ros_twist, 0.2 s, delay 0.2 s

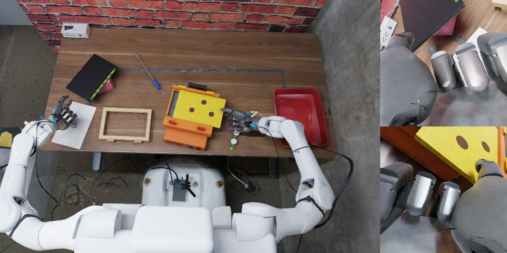R 511 -183 96, 35 93 -10, 6 8 99, 39, tips -21 -132 249, -20 -181 250, -3 -137 150, 18 -140 143, 34 -152 127. L 543 547 132, 93 -36 -12, -12 2 -99, 29, tips -46 146 237, -44 182 237, -19 146 142, 0 150 132, 19 159 122. Camera 29 -29 1306, 32 0 -95, 3 -100 1

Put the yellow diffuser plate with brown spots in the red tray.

right_twist: {linear: {x: -0.003, y: -0.002, z: 0.002}, angular: {x: 0.02, y: 0.00, z: 0.01}}
right_gripper: {position: 0.040}
right_thumb: {thumb_x: 0.000, thumb_y: 0.000, thumb_z: 0.000}
right_index: {index_x: 0.000, index_y: 0.000, index_z: 0.000}
right_middle: {middle_x: 0.000, middle_y: 0.000, middle_z: 0.000}
right_ring: {ring_x: 0.000, ring_y: 0.000, ring_z: 0.000}
right_little: {little_x: 0.000, little_y: 0.000, little_z: 0.000}
left_twist: {linear: {x: 0.001, y: -0.003, z: -0.001}, angular: {x: 0.00, y: 0.00, z: 0.00}}
left_gripper: {position: 0.032}
left_thumb: {thumb_x: 0.000, thumb_y: 0.000, thumb_z: 0.000}
left_index: {index_x: 0.000, index_y: 0.000, index_z: 0.000}
left_middle: {middle_x: 0.000, middle_y: 0.000, middle_z: 0.000}
left_ring: {ring_x: 0.000, ring_y: 0.000, ring_z: 0.000}
left_little: {little_x: 0.000, little_y: 0.000, little_z: 0.000}
